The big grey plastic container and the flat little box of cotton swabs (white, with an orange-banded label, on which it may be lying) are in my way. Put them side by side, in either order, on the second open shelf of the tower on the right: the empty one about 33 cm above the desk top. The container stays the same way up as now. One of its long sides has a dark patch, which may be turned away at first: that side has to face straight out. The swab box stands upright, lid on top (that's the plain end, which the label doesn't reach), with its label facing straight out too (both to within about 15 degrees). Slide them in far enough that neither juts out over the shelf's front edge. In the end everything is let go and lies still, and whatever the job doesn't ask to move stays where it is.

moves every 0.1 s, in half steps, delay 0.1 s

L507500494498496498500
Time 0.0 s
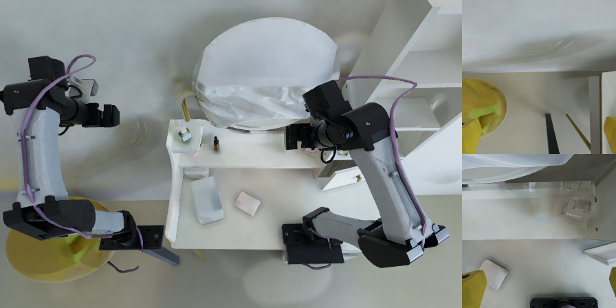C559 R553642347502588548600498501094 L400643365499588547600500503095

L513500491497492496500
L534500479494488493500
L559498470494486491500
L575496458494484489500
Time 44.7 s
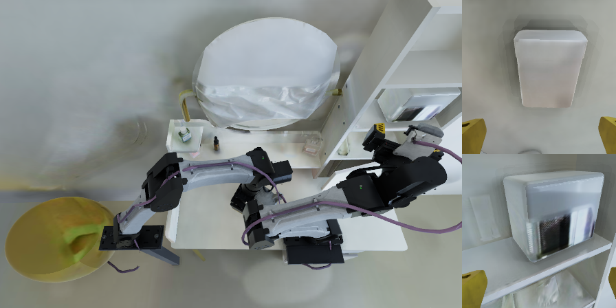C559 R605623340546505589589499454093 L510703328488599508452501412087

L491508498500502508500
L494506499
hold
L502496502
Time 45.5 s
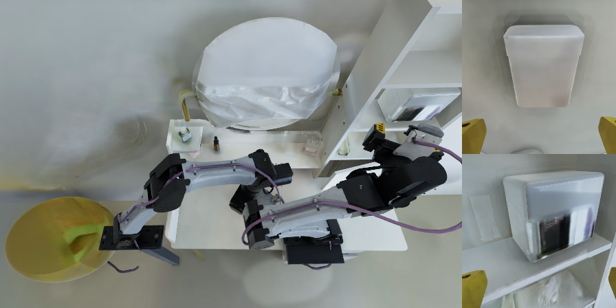C559 R605623340546505589589500454093 L509704328484598508451499413087

R490506500499498504500 L507506503501500496500
R480510500499496506500 L513514503503500493500
R451514498498492509500 L513530502503500493500
R424512497498490509500 L506546499
R402510498500484508500 L500550498
R396506499499480506500 L500544500
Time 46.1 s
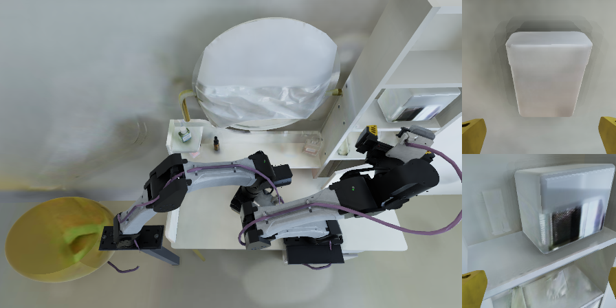C559 R597624339543507590590502457093 L509708328485599508451500413087

R394508501499476506500 L502538502502500498500
R421510502499480506500 L502530502
R417510503501478506495 L500530500
R409508502501476506495 L496532501
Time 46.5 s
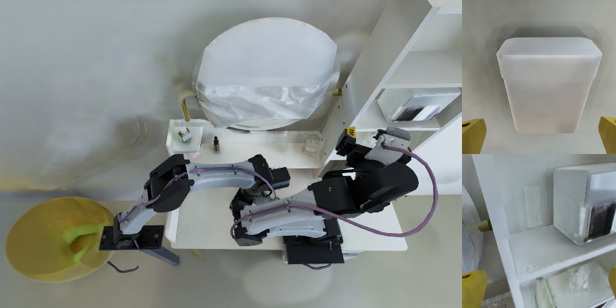C559 R586624339536507593593502464092 L510711328486599509451501413087

R394506499503474504500 L494536499
R392500489504472501500 L494536499498500502500
R412502481504480501500 L494534501
R444506485501486506500 L494528501
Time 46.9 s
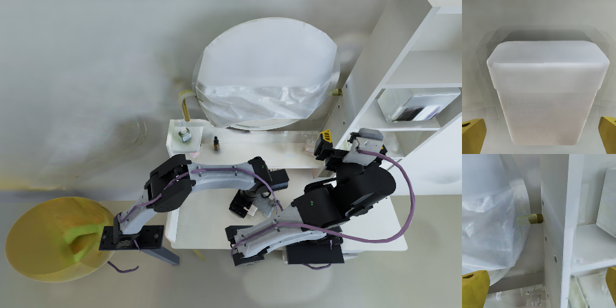C559 R568624339517503598598499483089 L509714328486599509451501413087

R447508480502478508500 L492526500
R444508477502470508500 L492524500
R436510468502460508495 L494520499498500502460
R447512468501462506495 L496516501498500502460
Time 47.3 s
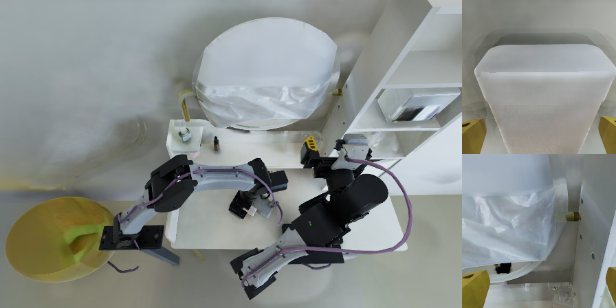C559 R556623335496502600600500504087 L509716328485599508450500413068

R457516470502462508500 L489504498499500504469
R464516473504464507500 L483494497497500507480
R466512472506462507500 L497468496496498499480
R466506474507462507500 L509442496494498491480
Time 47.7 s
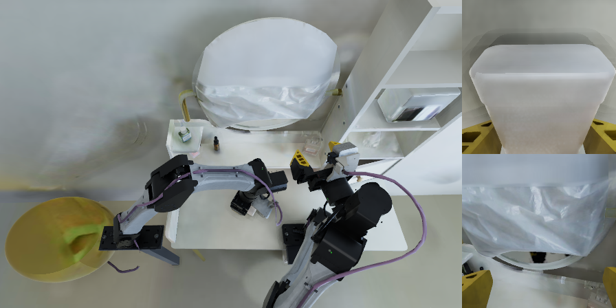C559 R547626330468501595595502532085 L508716327484598508450499413058

R465502477509460506500 L522422496489494474490
R463500481509460506500 L523408493484492460490
R460500484511458506500 L519396494479488449490
R456498486513456505500 L520392496478486443490
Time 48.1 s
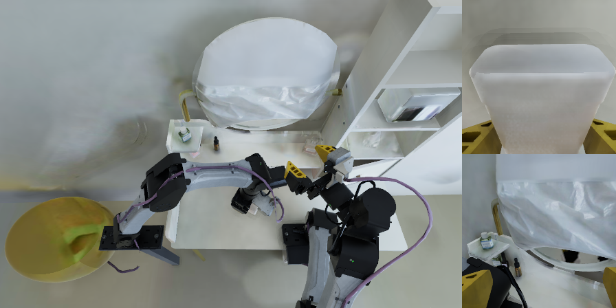C559 R541628327446498584584504554085 L509706327495600503452500412058

R454500487513452503500 L522398496478484441490
R452498485515448503500 L525406493477486439490
R454500485515444503500 L527408490475486440490
R462504493513448503500 L529404492475486438490
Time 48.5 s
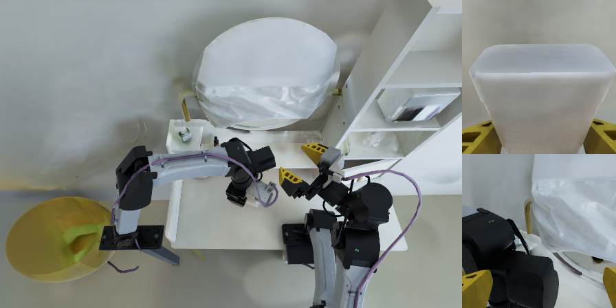C559 R533629325425493566566502575085 L509693327518598495459503409058

R471510498511452502500 L531398494475486436490
R467510490508446500500 L531394494476486433490
R463510479508444500500 L529390494476486433490
R465510481506450501500 L529388494476486433490
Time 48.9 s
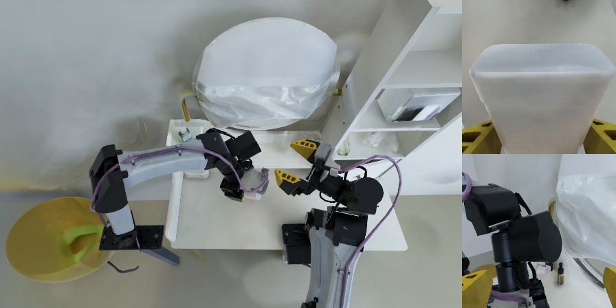C559 R530633328413490548548501588085 L510681327543590488467503406058

R474512485504460501500 L528384496476488431490
R477510486504466501500 L526382497476488431490
R482512489502472502500 L522382498476490433490
R483510489500476502500 L520382498479490435490
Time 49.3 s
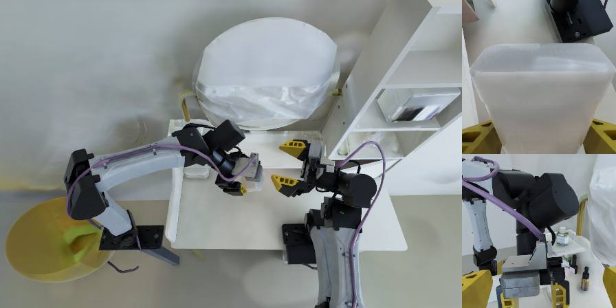C559 R526636326405489529530499596085 L511669327565574484476500403058

R490506492498486500500 L520404496485496448490
R493506495498488500500 L516412497488496453490
R493508497496490501500 L514418499489498457490
R492510500492492502500 L508426500490498461490
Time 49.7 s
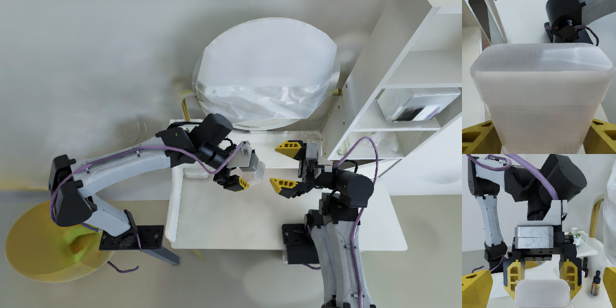C559 R525636325403489522523497597085 L512661327577561482480497402058

R494512501490494502500 L506426501492498463490
R496510503490496502500 L506430499495500464490
R497510507490498502500 L504434497497500466490
R497512507490498502500 L502438500498500468490
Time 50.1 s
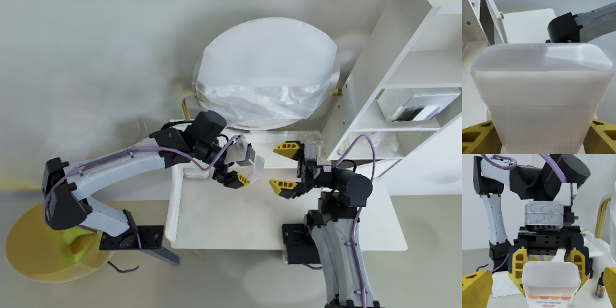C559 R524636325403490520520497598085 L512656328583553482482495402058

R497512507490498502500 L502440500498500470490
R497512507490498502500 L500440500498500470490
R497510507490498502500 L500442500500500471490
R499510506490500502500 L498446498501502475490
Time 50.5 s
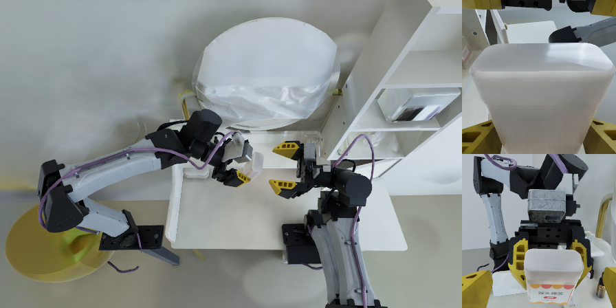C559 R524637325402490519519498598085 L512653328586548483484493402058

R499508506490500502500 L498448498501502475490
R501504506492502502500 L498454498502502479490
R501502504 L499458496504502479490
R501500504 L499460496504504481490
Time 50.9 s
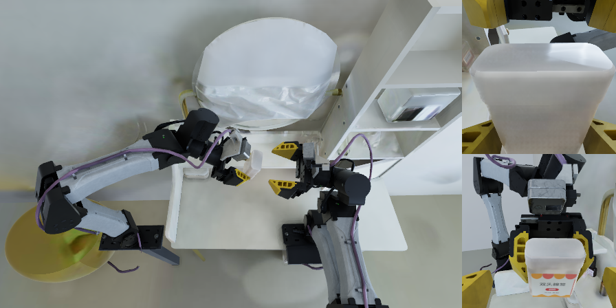C559 R524638325402490519519501598085 L512652328587546483484492402058

L499460496504504481490
L499460496504504481490
L500464498505502483490
R500496500 L502472500503502487490
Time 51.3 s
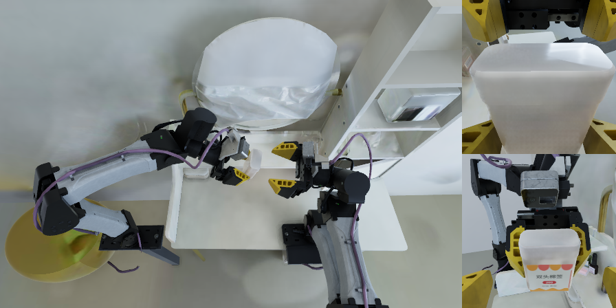C559 R524638326402490520519504598085 L511649328589542482483494402058

R500496498 L504486501503502493490
R500496498 L504496501
R499496496 L502502502
R499496496 L502504502
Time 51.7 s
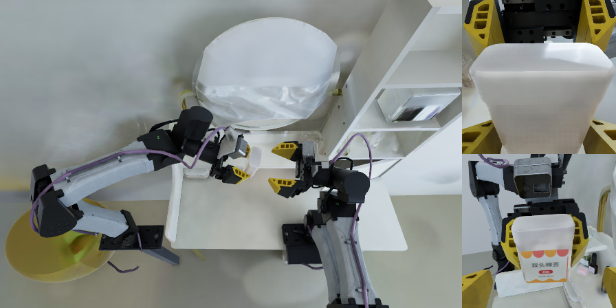C559 R524639326403490520520504598085 L512646328591538482482496402058

R499496496 L502504502
R500496498 L500504502
R500496498 L500504502
R500496498 L500504502
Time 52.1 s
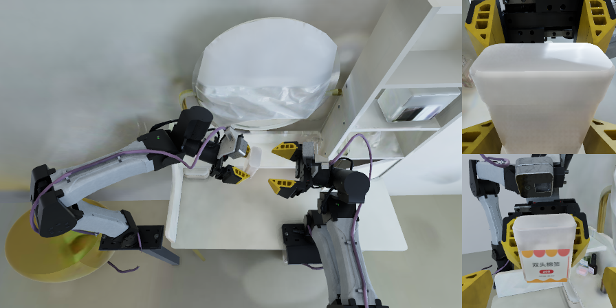C559 R524639326403490520520503598085 L512646328591538482482496402058

R500496498 L500504502
L500504502
L500504502
L500504502
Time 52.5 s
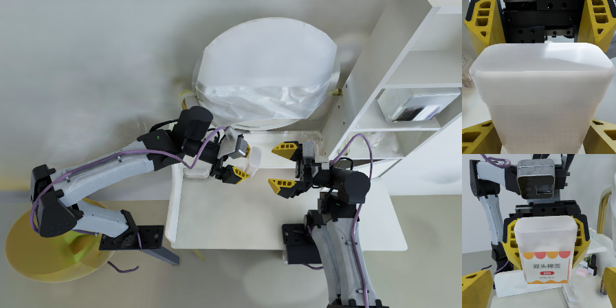C559 R524638325403490520520502598085 L512647328590539482482496402058

hold
R501502504
R500506508498502500500
R496506511
R493506514498504500500
R489502517500506500500
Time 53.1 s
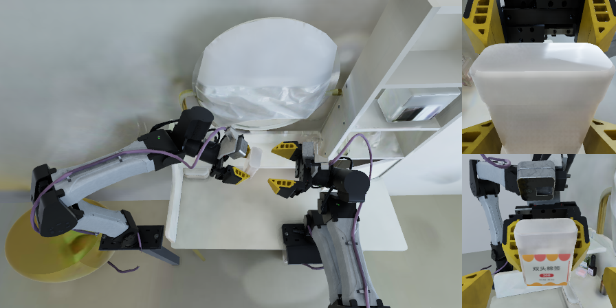C559 R523638326402489520519502598085 L512647328590539482482495402058

R486502519500510500500
R480502520500508500500
R475504519500506498500
R475504519498506498500
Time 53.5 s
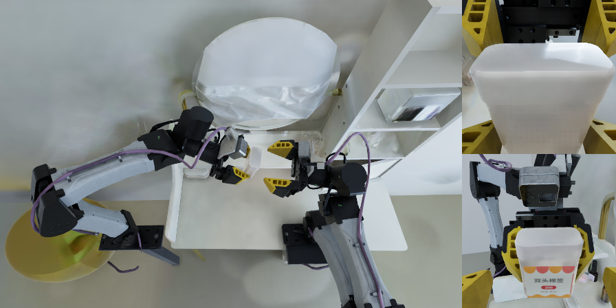C559 R520636325403488519519500598085 L512647328590539482482495402058

R474506522498506498500
R476506521498506498500
R478504521498506498500
R486502519498506498500
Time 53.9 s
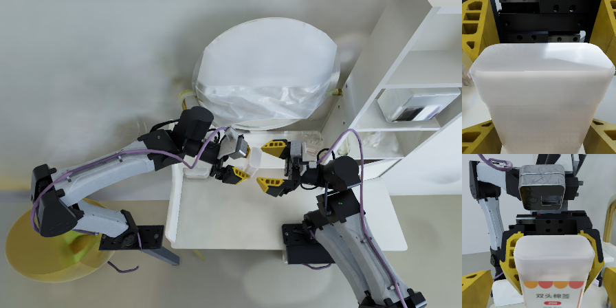C559 R515637326402489519519501598085 L512647328590539482482495402058

R487500515
R486500511
R487502509
R489502508
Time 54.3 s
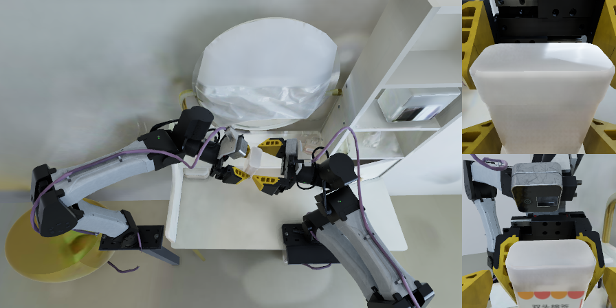C559 R513636327403489520520501598085 L512647328590539482482495402058

R489502508500500500500
R489502504
R489500504500496500500
R493498504502498500460
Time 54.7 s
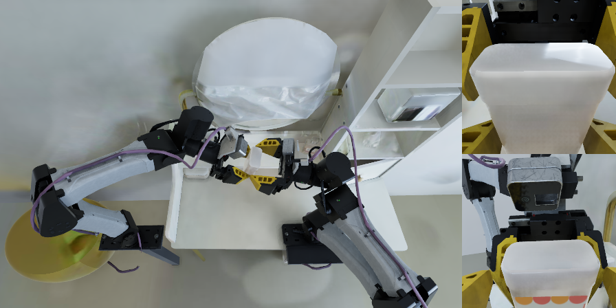C559 R512637328403490521520503598085 L512647328590539482482495402058

R496496503502498500460
R498494500504498501472
R498494498504498501478
R498494498504496501478
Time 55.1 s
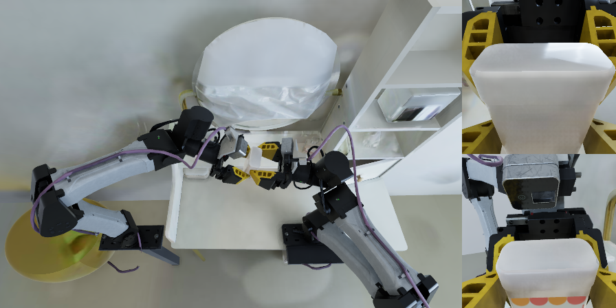C559 R512638328403490521521503598059 L512647328590539482482496402058

R498494498504498501478
R498494498
R500494498
R500494498
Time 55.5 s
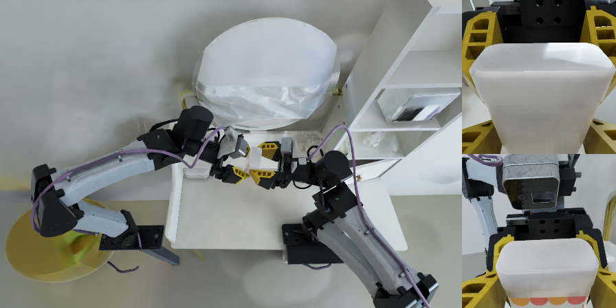C559 R512638328403490521521503598059 L512647328590539482482496402058

R499494496
R499494496
R500494498
R499494496
R499494496
R500494498
R500494498
R500494498
R500494498
R500494498
R500494498 L502500502498498500527
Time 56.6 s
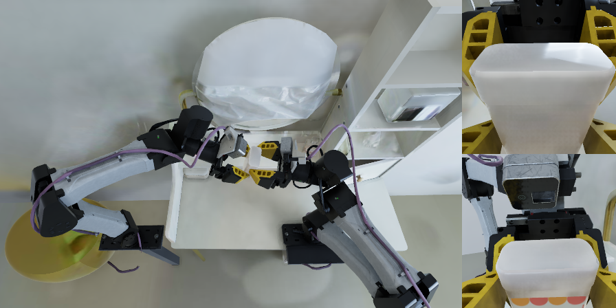C559 R512637329403490521521503598059 L512647328590539482482496402058

R500494498 L502500500498498500527
R502498498 L502500500500500500521
R503510504494500499490 L501500496
R501518506489502498490 L501500494
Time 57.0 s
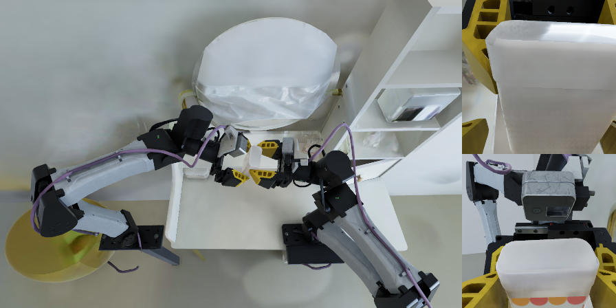C559 R511634327402487518518498598059 L512647329591539484485495401083

R501518506489502496490 L501500494
R501518506491502498490 L490500492498506500500
R501518506491502498490 L478500490498508502500
R501516504491502498490 L452490495496506503500
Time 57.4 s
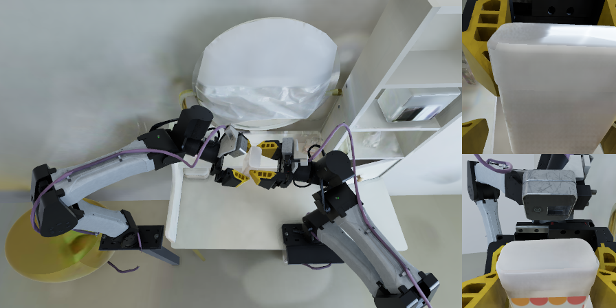C559 R511635327402488518518499598059 L512647329590539483484495401083

R501512504493502497490 L429480500497504505500
R500506502 L406472501503494504500
R500504502 L396468493507486503500
L409476482507488503500
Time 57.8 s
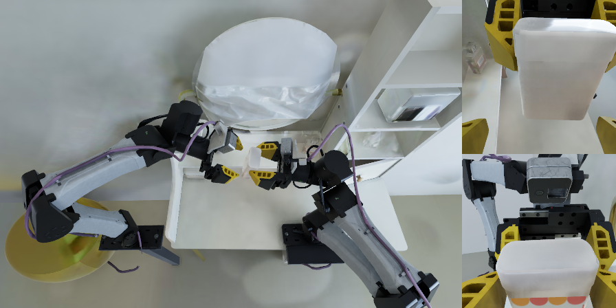C559 R511637327402490519519502598059 L501643331591540487487496401083

R501504506498504498490 L408498480503484505500
R500510510495506495490 L409518484502480510500
R500512510493506495490 L420528486500480512500
R502514512491512487490 L422518485502480510500
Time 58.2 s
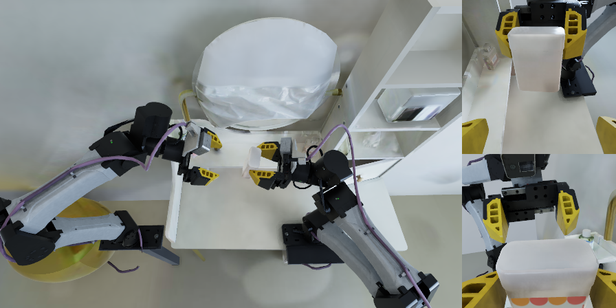C559 R511638329403492521521505598059 L488639328592539496496501400083

R505516513489518484490 L423516485504478507500
R513510512487526476490 L426520487504480507500
R520504506486530470490 L432520487502482508500
R531502504485534464490 L449520492502486508500
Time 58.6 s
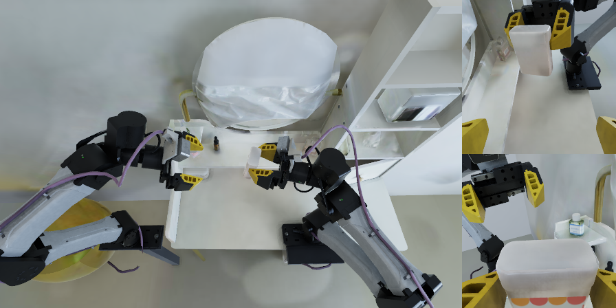C559 R513641330405503531532511594059 L478636325592538507505505400083

R539506502482538461490 L464524495500488508500
R549512500481538459490 L477528497498492509500
R557516501481540459490 L484528501495494507500
R566518505481540459490 L488526502495496507500
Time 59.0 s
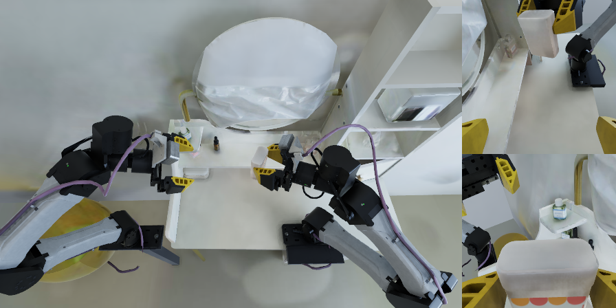C559 R518639329414521546549513586059 L475636324592538511509507401083

R569518506479540459490 L490526502495496507500
R570520512478540462490 L490524500497498505500
R568522515478540464490 L492524500497498505500
R569524519479540468490 L492520500
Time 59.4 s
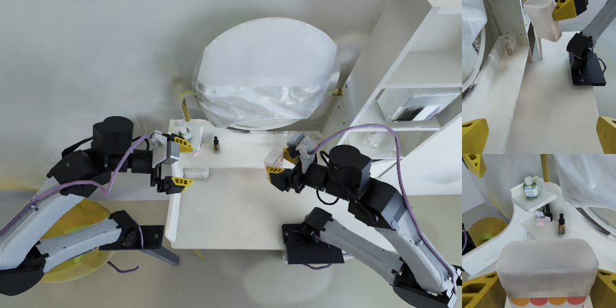C559 R528640330429540558567510574059 L474638325591540511510506401083

R569522519482540471490 L495508497
R570522523483540477490
R571522526485542478490
R571522528486544482490
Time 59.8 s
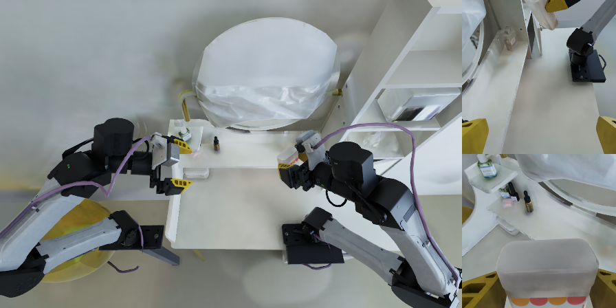C559 R540644333451554568583506555059 L473639324591541511510505401083

R567520527487540484490
R568516525489540486490
R570512523491540487490
R566506515494536491490
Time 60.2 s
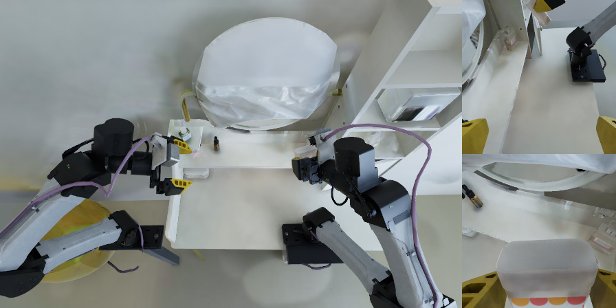C559 R554649338477563574596503527059 L473639324591541511510505401083

R566500511496536493490
R567496509496538493490
R562492506497534495490
R562484504499534496490
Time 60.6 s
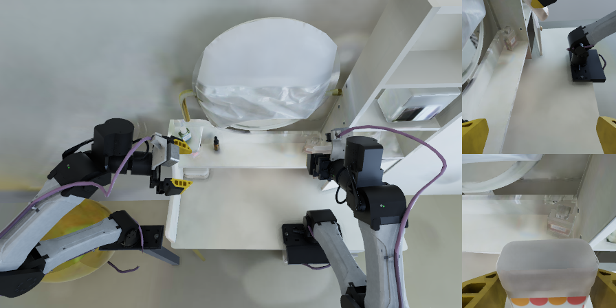C559 R567650339500566575600500500059 L473639324591541511510505401083

R566478503503536495490
R560466504509532494490
R558456505515528495490
R552434514525522495490
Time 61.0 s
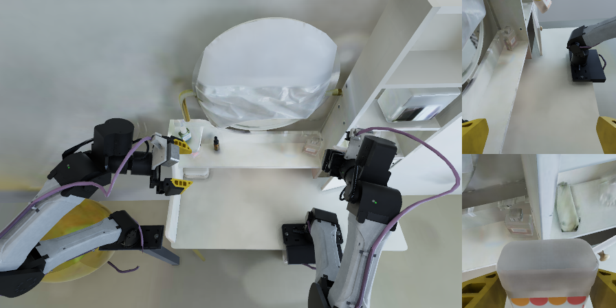C559 R580649337523565572596498472059 L473639324591541511510505401083

R548416523535516491490
R525420532534500489490
R512408538542488487490
R506396542548482484490
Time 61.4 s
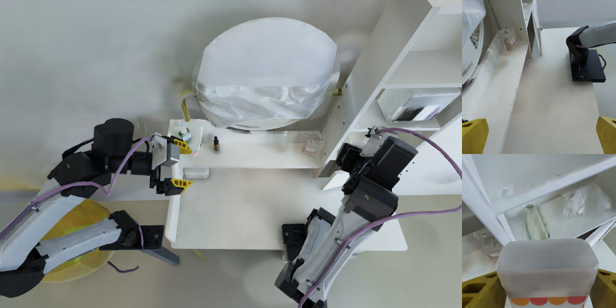C559 R587641337534555576591502458059 L473639324591541511510505401083

R504406538542480483490
R495402538541472479490
R493404536540468478490
R501404533542468477490
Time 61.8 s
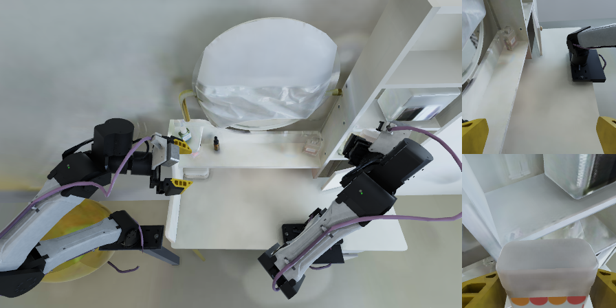C559 R591631339537539584590505458059 L473639324591541511510505401083

R499410533540464474490
R496422531534458475490
R500436531529456474490
R506458527524456477490
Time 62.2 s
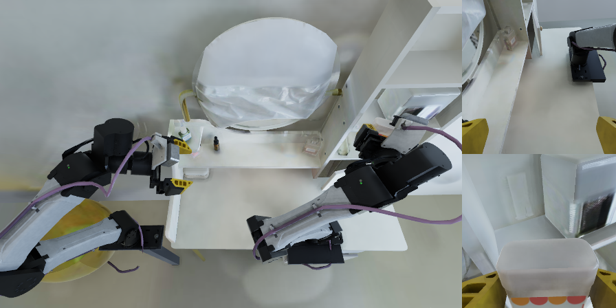C559 R594621342532522592594504466059 L473639324591541511510505401083

R511472524520458480490
R515482525517464482490
R518486529513470485490
R508490541510470488490
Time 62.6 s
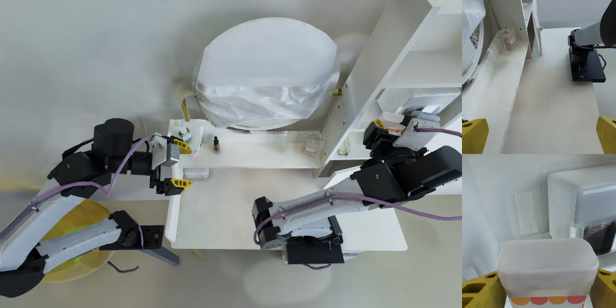C559 R598620345522514597597502478059 L473639324591541511510505401083

R496490552506468491490
R492488542504474491490
R499492537505482493490
R502494532503486495490
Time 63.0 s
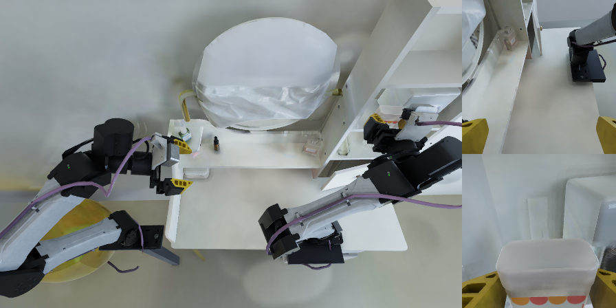C559 R598620351509511599600500491059 L473639324591541511510505401083

R501498535503484495490
R502500530502488498490
R503502524502490498490
R500502520502490498490
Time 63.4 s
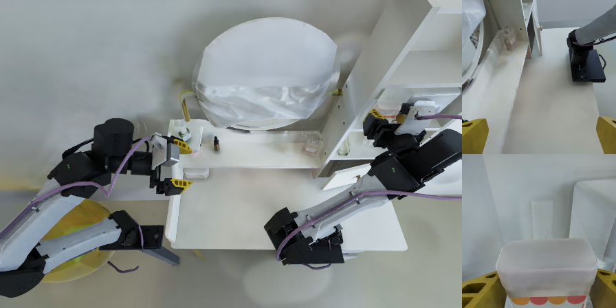C559 R598621356503512599600500497059 L473639324591541511510505401083

R500502518502492498490
R499506516502492498490
R497510515502492500490
R498506513502494500490
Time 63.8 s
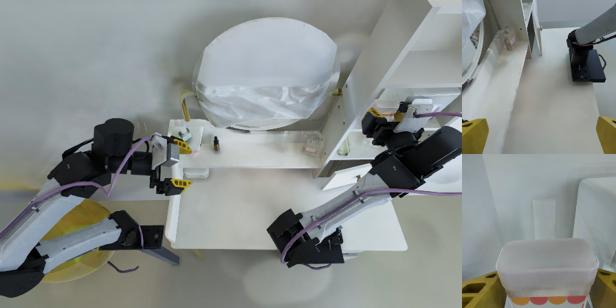C559 R598623357501512599600500499059 L473639324591541511510505401083

R498500509
R497494507
R497494507
R497494507502494498490
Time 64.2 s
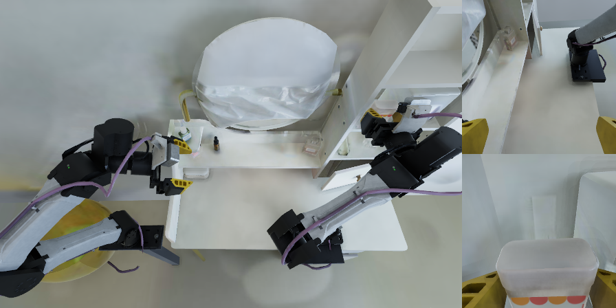C559 R598623358501512599600501499059 L473639324591541511510505401083

R497494507502494498490
R497496505
R495494503
R494494501
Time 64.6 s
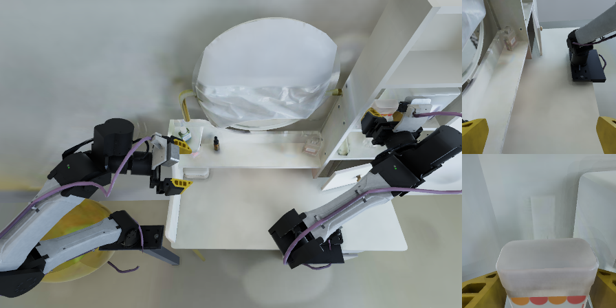C559 R598623358500512599600501500059 L473639324591541511510505401083

R494494499
R496496499
R498496500
hold
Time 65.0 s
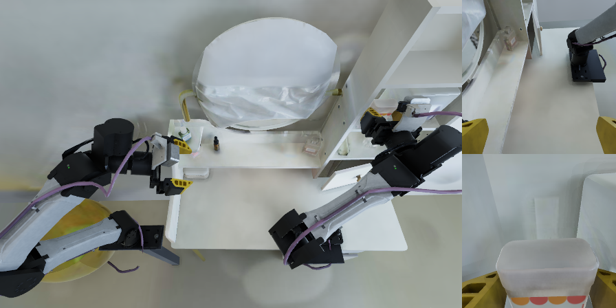C559 R597623359498511599600501502059 L473639324591541511510506401083

hold
hold
hold
hold
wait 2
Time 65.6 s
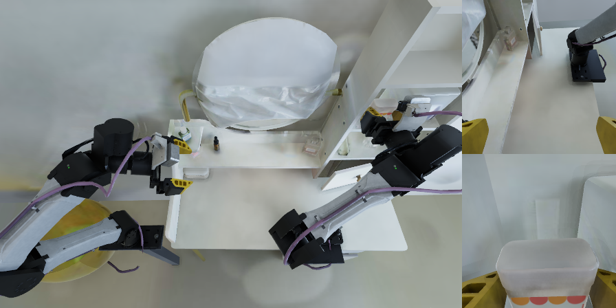C559 R597623359498511599600500502059 L473639324591541511510506401083

hold
R502500500500502500514
R500500500500502500509
R502500500500502500507
R494500499
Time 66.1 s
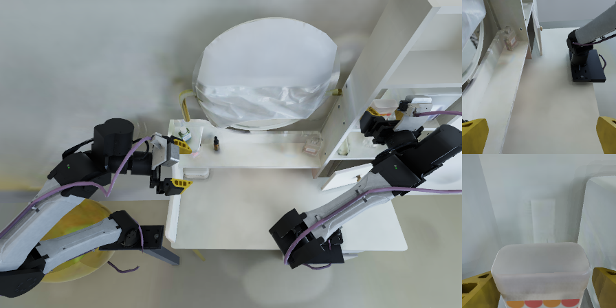C559 R598623359500511599600500501068 L473639324591541511510506401083

R493500497
R494500499
R496500499
R497504495
R496504491498502502500
R497504484498504502507
R498504478499508504507
R495506475499508504512
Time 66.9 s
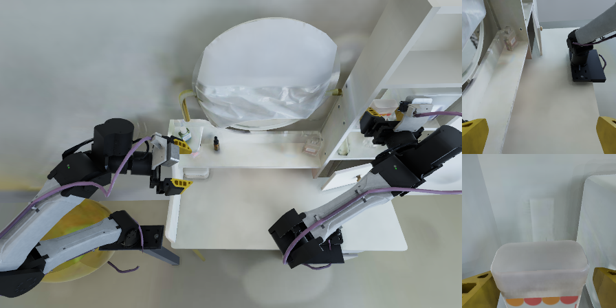C559 R599623357502511599600500498073 L473639324591541511510506401083

R490508471497508505508
R487504466499508506511
R486500460503512504507
R492494451509516502507
